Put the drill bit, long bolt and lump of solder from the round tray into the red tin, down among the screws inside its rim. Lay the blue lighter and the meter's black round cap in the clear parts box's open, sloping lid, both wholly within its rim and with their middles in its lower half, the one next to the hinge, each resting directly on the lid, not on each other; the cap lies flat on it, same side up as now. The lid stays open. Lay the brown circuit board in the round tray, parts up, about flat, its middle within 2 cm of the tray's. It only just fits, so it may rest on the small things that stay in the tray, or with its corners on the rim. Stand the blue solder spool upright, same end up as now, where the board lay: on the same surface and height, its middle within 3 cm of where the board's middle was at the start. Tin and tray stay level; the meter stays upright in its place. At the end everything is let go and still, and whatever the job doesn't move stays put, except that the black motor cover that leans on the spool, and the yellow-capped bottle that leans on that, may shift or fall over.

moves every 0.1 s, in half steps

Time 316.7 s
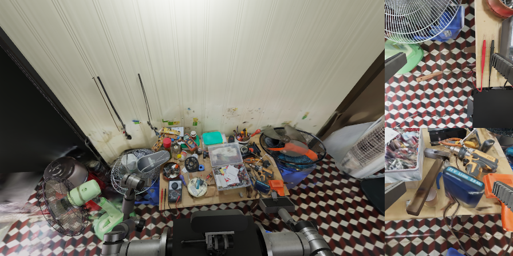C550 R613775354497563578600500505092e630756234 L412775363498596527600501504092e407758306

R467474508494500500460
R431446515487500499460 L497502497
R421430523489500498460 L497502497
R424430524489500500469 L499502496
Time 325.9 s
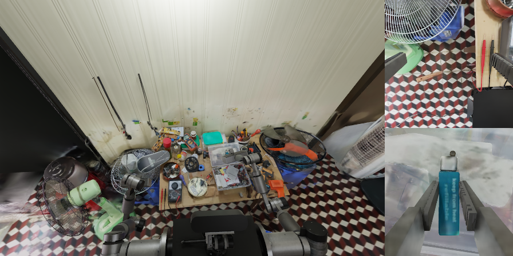C550 R562781427484577561596497528021e605753324 L412775363498596527600501504092e407758306

R501506502
R501506502
R498506501
R498506501
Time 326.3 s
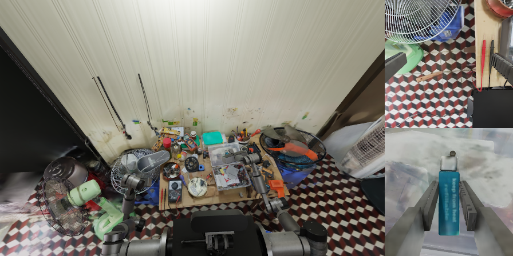C550 R562782427484577561596497529021e605753324 L412775363498596527600501504092e407758306

R501504502
R500500500
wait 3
R500502500500500500514
R500500500500500500512
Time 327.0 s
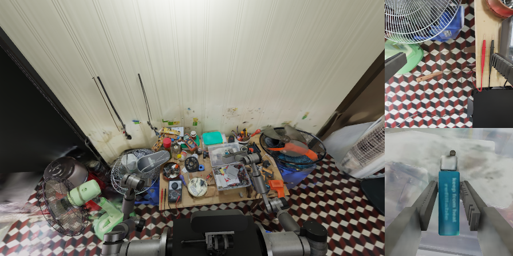C550 R562783427484577561596497529029e605753324 L412775363498596527600501504092e407758306

R500500500500500500507
hold
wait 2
R502476493
R502452489
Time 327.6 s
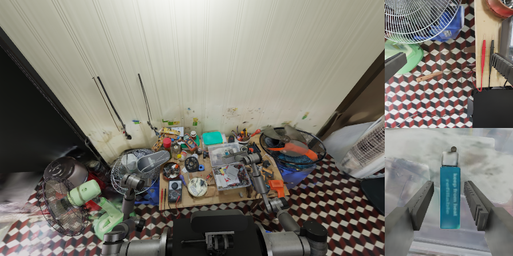C550 R562780426484578561596497529033e604753324 L412775363498596527600501504092e407758306

R478446476500500500538
R454444464500500500538
R447446460500500500527
R447446462500500500514
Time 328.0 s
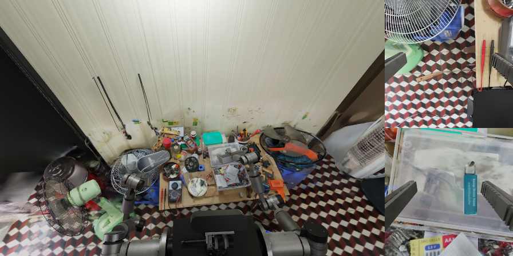C550 R553768418484578561596497528069e599750327 L412775363498596527600501504092e407758306

R447444462
R446444463
R468470478
R492492495
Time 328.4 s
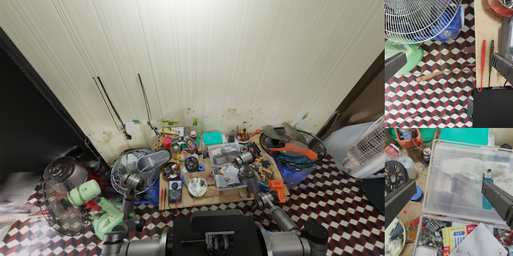C550 R543759412483577561596497529070e591747329 L412775363498596527600501504092e407758306

hold
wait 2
R492504501500498500500e497500499
R465516503500492500500e487500494
R430534502498482501500e471500490
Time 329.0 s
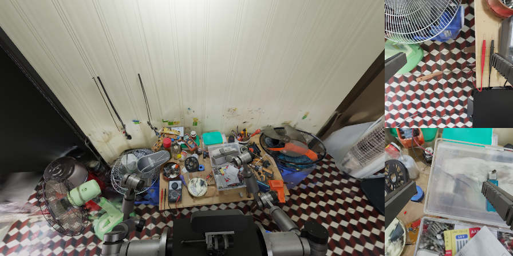C550 R539762413481578560594497533070e590747328 L412775363498596527600501504092e407758306

R399550497496474500500e458500484
R371560486496470501500e447496479
R353570474496468501500e442496475
R340578460496464501500e436492471
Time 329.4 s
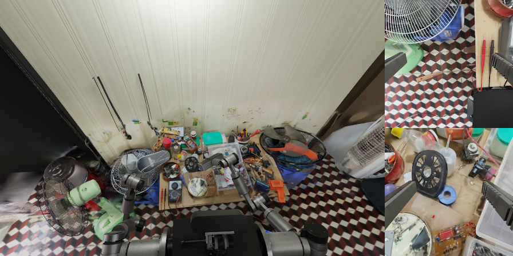C550 R511776410468579552584498554070e578746323 L412775363498596527600501504092e407758306

R336578444497462503500e434490467
R339578428497464503500e437488464
R350572417499466503500e441486462
R362566411501468504500e446486463
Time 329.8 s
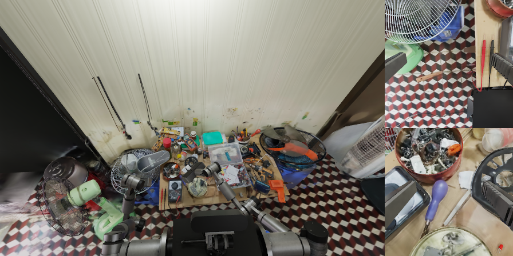C550 R478793394454579541567500575070e565744316 L412775363498596527600501504092e407758306

R384556413501472504500e453488464
R409546421501478502500e462486472
R432532438501484502500e471488479
R463518465501490502500e484494487
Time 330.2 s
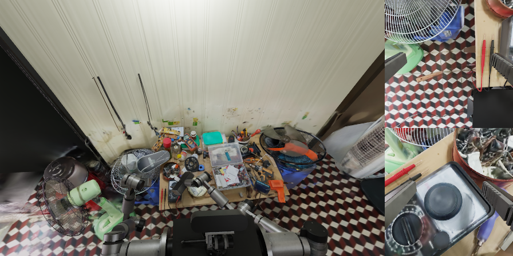C550 R460802379447578534554500584070e558741310 L412775363498596527600501504092e407758306

R487504488e494498496
hold
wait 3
R507510502
R511520502501502497500
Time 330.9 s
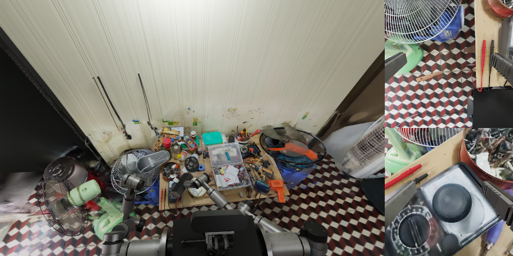C550 R459803378446577534554501584070e558742309 L412775363498596527600501504092e407758306

R511524500
R510518503
R504510500
R502508499
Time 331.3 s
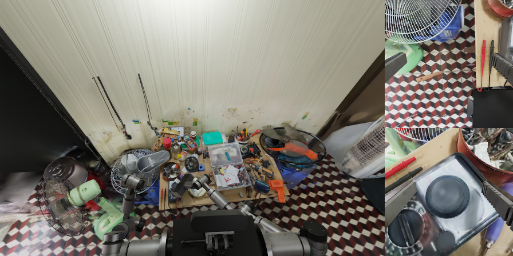C550 R461806378447578534554500584070e558743309 L412775363498596527600501504092e407758306

R500510500
R500510500
R500510500
R500510500
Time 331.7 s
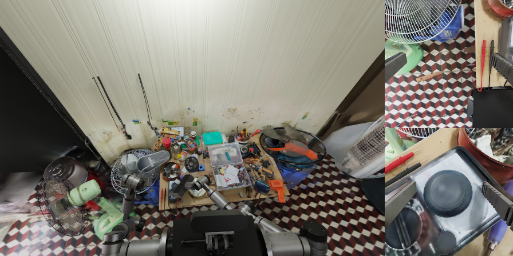C550 R461808378447578534554500584070e558743309 L412775363498596527600501504092e407758306

R500504500500500500460e507502508
R500500500500500500460e507502508
R500500500500500500460
R500500500500500500460
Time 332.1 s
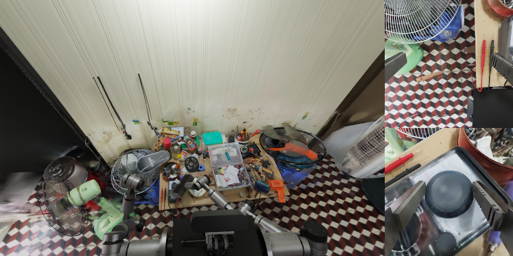C550 R460808378447578534554500584049e559743310 L412775363498596527600501504092e407758306

R500500500500500500460
R500500500500500500460
R500470500
R500440500
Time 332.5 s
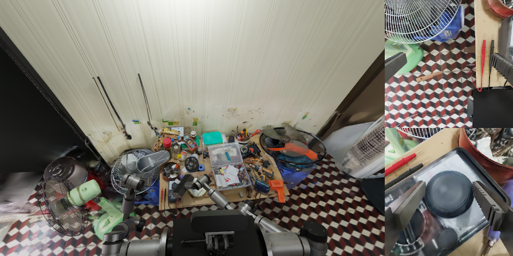C550 R461805377447578533554500584049e560743310 L412775363498596527600501504092e407758306

R533432507
R564428512
R578430516
R576428514
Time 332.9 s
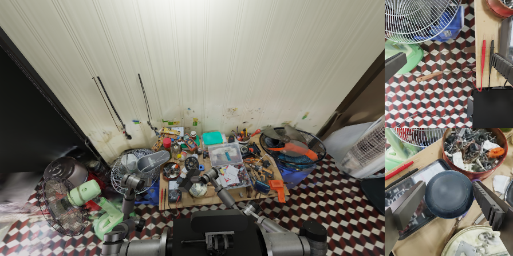C550 R473788381447578534554500584049e566748311 L412775363498596527600501504092e407758306

R574428515
R574428515e539506530
R574428515e538500533
R575426517
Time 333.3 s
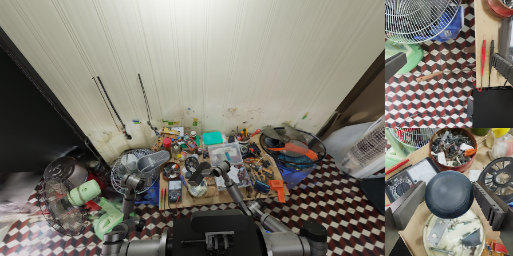C550 R490773384447578534554500584049e573749316 L412775363498596527600501504092e407758306

R542458510
R510492503
hold
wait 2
R514506520501506504490e511508496
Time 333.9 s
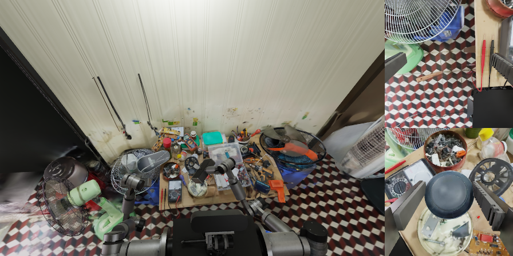C550 R494769386447577535555500584049e577750318 L412775363498596527600501504092e407758306

R558522570508524510490e536528489
R621542619516542513490e567548473
R676554639519552512490e586556461
R703552627524554508490e591554453
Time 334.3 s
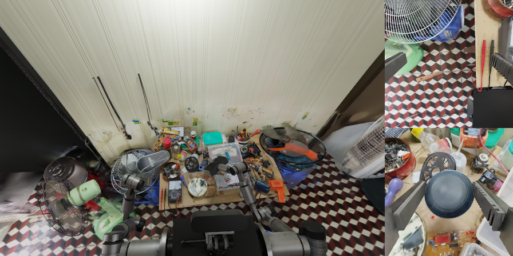C550 R522777411456567560579497562049e589758312 L412775363498596527600501504092e407758306

R688538592524544502490e581542453
R627524549515526499490e552524468
R551510517506510500490e520508486
R510502503
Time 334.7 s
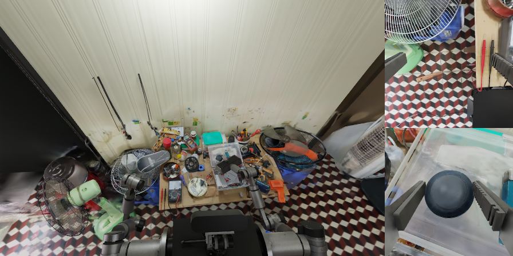C550 R545782421467560573588492547049e600763306 L412775363498596527600501504092e407758306

hold
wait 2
R498502501
R498506501
R500506500
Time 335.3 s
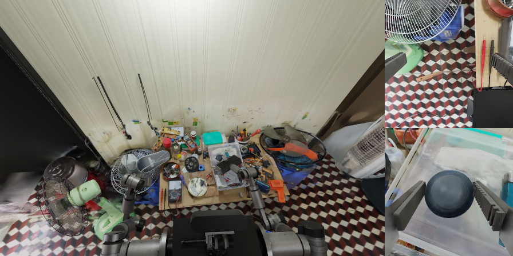C550 R545782421467560573588492547049e600763306 L412775363498596527600501504092e407758306

R500506500
R499506503
R499506503497498499490
R498506501
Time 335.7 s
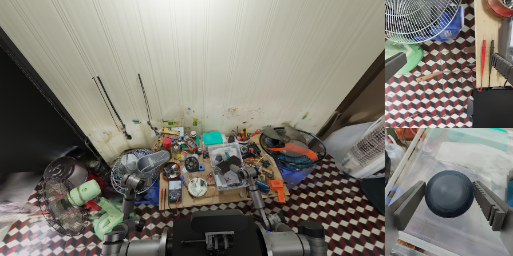C550 R544783421467561572588492547049e600763306 L412775363498596527600501504092e407758306

R501506502
R501506502
R500500500
R500500500
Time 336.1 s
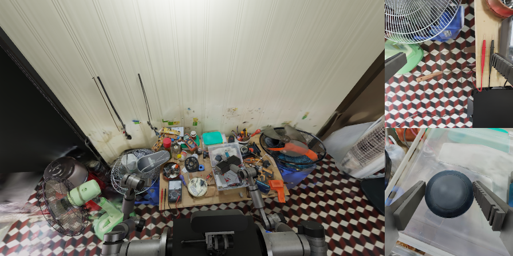C550 R544783421466560572588492548049e600763306 L412775363498596527600501504092e407758306

hold
hold
R500502500500500500514
R500500500500500500513
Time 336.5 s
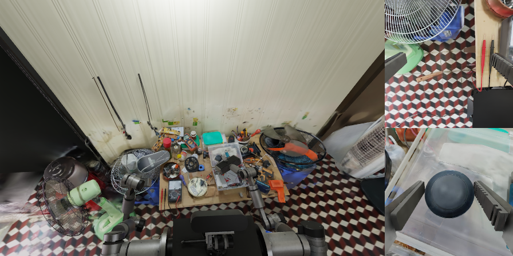C550 R544784421466560572588492548057e600763306 L412775363498596527600501504092e407758306

R500500500500500500510
hold
hold
hold
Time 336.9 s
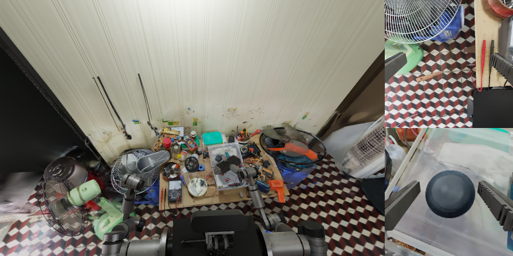C550 R544784421466560572588492548062e600763306 L412775363498596527600501504092e407758306

R500476494
R501452487
R516442475
R534442466
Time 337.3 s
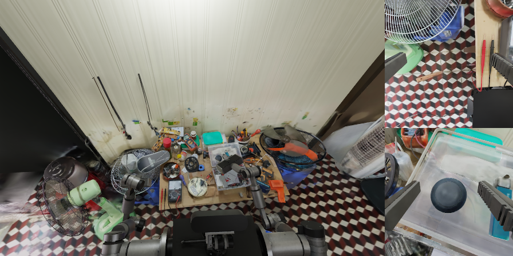C550 R546774417466561572587492548062e600763307 L412775363498596527600501504092e407758306

R538438464
R539444462
R538444460
R540442459
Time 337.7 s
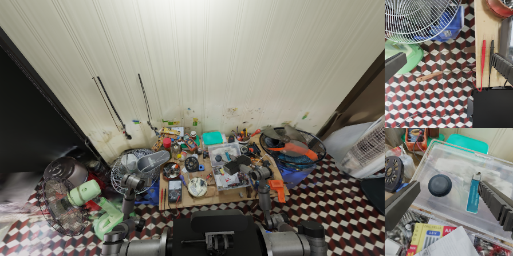C550 R555762408466561572587492548062e604763307 L412775363498596527600501504092e407758306

R522466479
R505494496
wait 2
L503502503e503500501
L515508511499496496500e510500505
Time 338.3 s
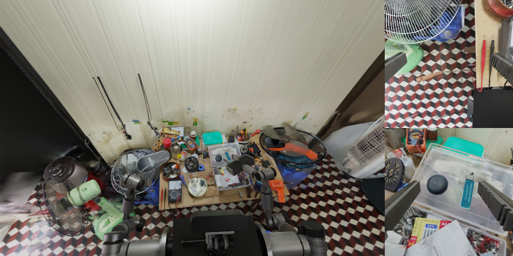C550 R557759407466560572588492547062e605763308 L413775364498596527600501504092e408758307

L529516521495490493500e519498512
L545524530492486490500e530496517
L559530538491482488500e537494520
L572534544491480488500e544492522
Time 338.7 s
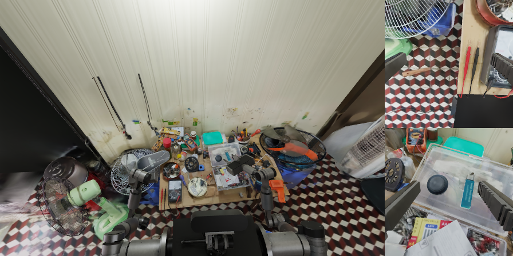C550 R557759407466560572588492548062e605763308 L424781371502598521598494517092e415757310

L583536546489478489500e550488526
L593538544488476490500e558484530
L603540542488476492500e562480528
L611540540489476493500e564476527
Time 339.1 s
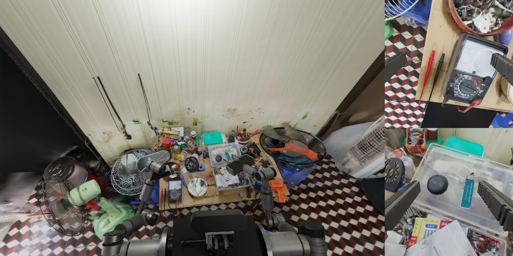C550 R557759407466560572588492548062e605763308 L445791380506599513593490537092e427753316

L614540532488476496500e568472528
L614538526489478498500e567468526
L612532520492480501500e566466522
L607528513493480503500e565464519
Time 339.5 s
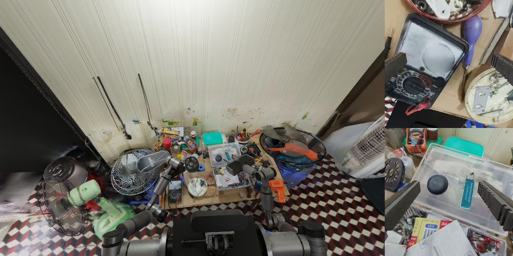C550 R557759407466560572588492548062e605763308 L469799385505600505584493553092e441747321

L601526507495482504500e561462516
L591522502498484505500e556464513
L580518498498486505500e551464511
L569516496500486504500e546466508
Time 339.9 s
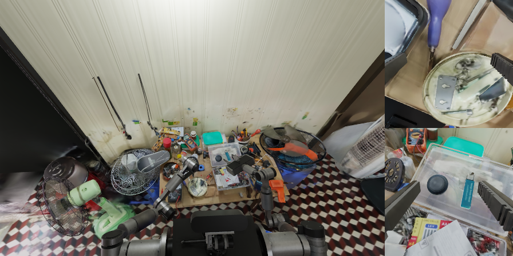C550 R557759407466560572588492548062e605763308 L488804385501600503577497564092e453739323

L556510496502488506500e538470505
L543508495500492506500e532474505
L531504497e524480502
L518502497501498502500e513490500
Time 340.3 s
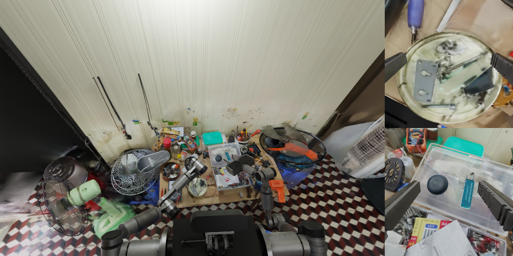C550 R557759407466560572588492548062e605763308 L496806384497600504573500568092e459735324

L508500499e504498500
hold
hold
hold
hold
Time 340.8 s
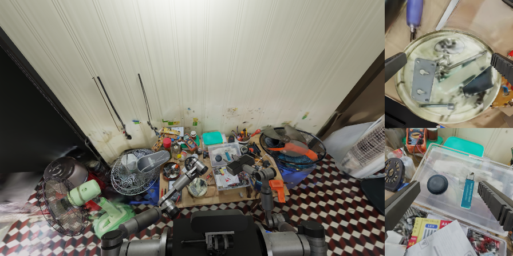C550 R557759407466560572588492548062e605763308 L496806384496600504573500568092e460734324

L499502503500500500460
L499502503500500500460
L496502501500502500461
L496504501499502498474
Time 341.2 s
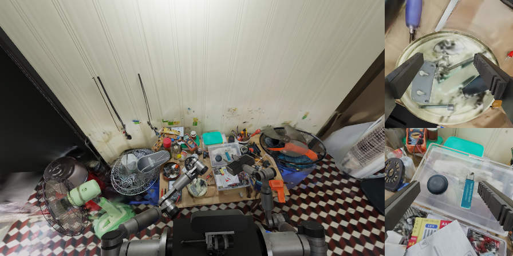C550 R557759407466560572588492548062e605763308 L496806385497600504573500568051e459734324

L498504501499500498487
L496504501500500500495
L497504503e483502511
L499504503e481500511
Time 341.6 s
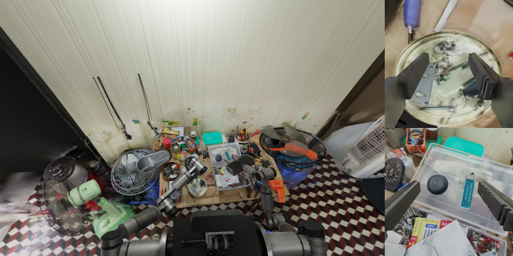C550 R557759407466560572588492548062e605763308 L496807385497600504574499568043e458734325

L496502501
hold
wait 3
L500502500
L500504500
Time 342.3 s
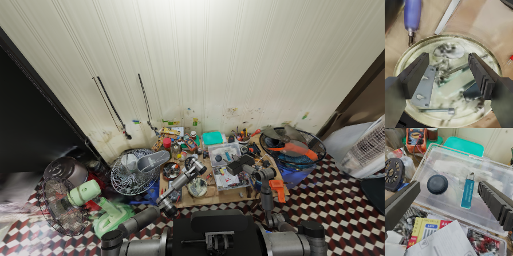C550 R557759407466560572588492548062e605763308 L495807385497600504574499568043e457734326

L500504500502502499500
L502504499
L499506498
L499506498
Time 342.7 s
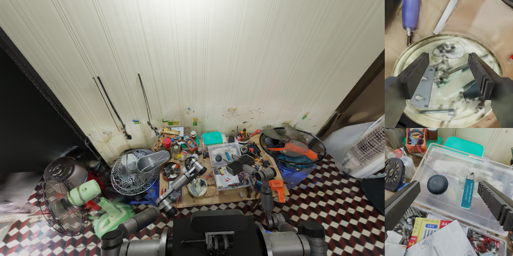C550 R557759407466560572588492548062e605763308 L496808385498600505574499567043e456735326

L500506500e492496507
L500504500e491494510
L500504500
L500504500
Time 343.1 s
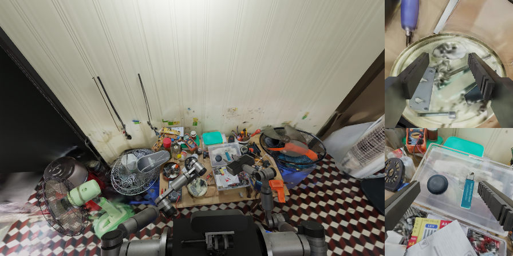C550 R557759407466560572588492548062e605763308 L496809385498600505574499567043e455735326

L500504500
L500506500
L500506500
L500504500
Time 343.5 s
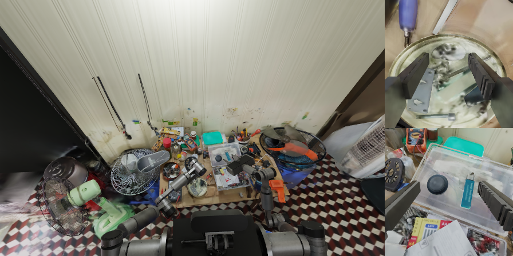C550 R557759407466560572588492548062e605763308 L496810385498600505574498567043e455735326

L500504500
L500506500
L500506500e493494509
L502506499e493494509
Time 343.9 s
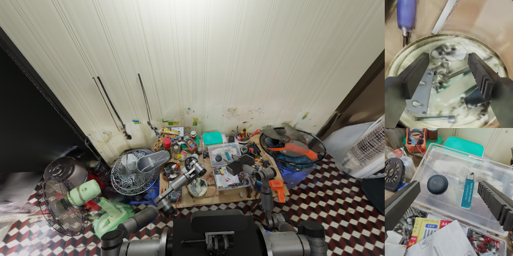C550 R557759407466560572588492548062e605763308 L496811385498600505574498567043e454735327

L500506500
L500500500
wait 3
L496502501
L493500503
L496500501500500500460
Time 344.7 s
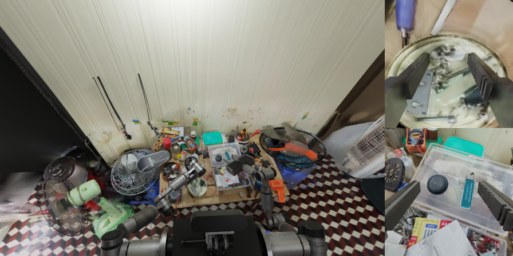C550 R557759407466560572588492548062e605763308 L496811386498600505574498567040e453735327

L498500501500500500460
L500500500500500500463
L499500498500500500463
L500500500500500500463
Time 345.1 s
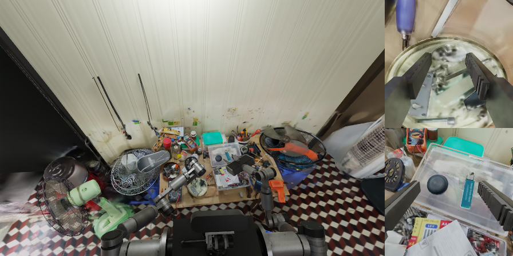C550 R557759407466560572588492548062e605763308 L495811386498600505574498567037e453735327

L500482500
L500464500
L500444500
L500426500
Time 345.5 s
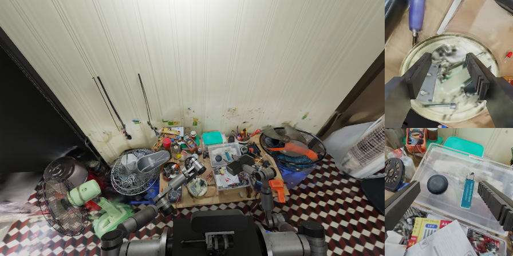C550 R557759407466560572588492548062e605763308 L495803385497600504574499567037e453734328

L500454500
L501488502
hold
hold
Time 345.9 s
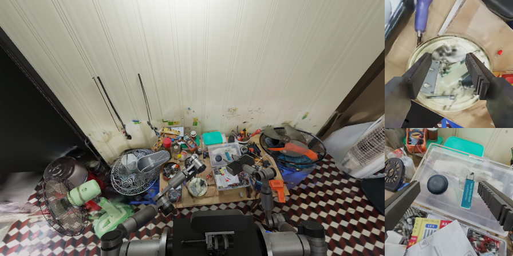C550 R557759407466560572588492548062e605763308 L495799385497600505574499567037e452733329

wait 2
L478504510e491500504
L427516538498500501490e466502513
L366526565e440500522
L326522578499500503490e422498525
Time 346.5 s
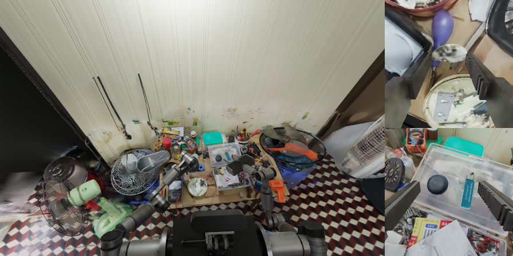C550 R557759407466560572588492548062e605763308 L475803395497600503575500566037e444733331

L314516574e419492524
L338506558502498499490e427492517
L397500534e454496509
L460500513e482498504
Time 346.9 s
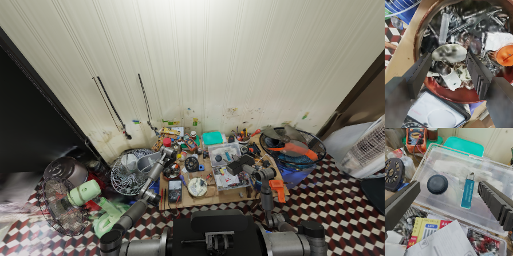C550 R557759407466560572588492548062e605763308 L446804405497600504574500567037e431732335

L493498503
hold
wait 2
L500512500
L500524500
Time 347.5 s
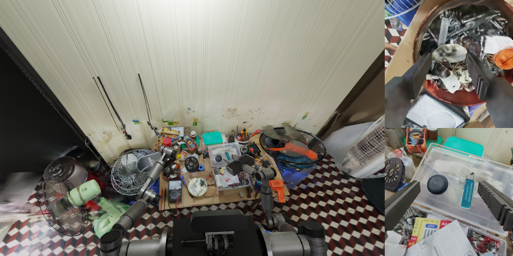C550 R557759407466560572588492548062e605763308 L446805406497600504574499567037e431732335

L502516499
L500516500
L500524500501498502490
L500516500
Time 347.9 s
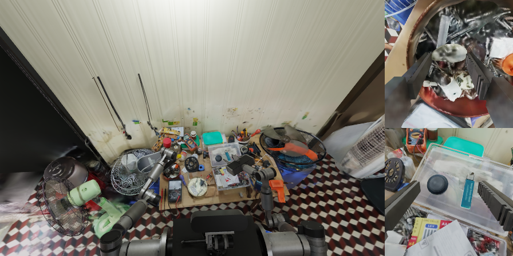C550 R557759407466560572588492548062e605763308 L446810406497600504574500568037e431732335

L500512500
L500516500
L500510500500500500514
L500502500500500500509
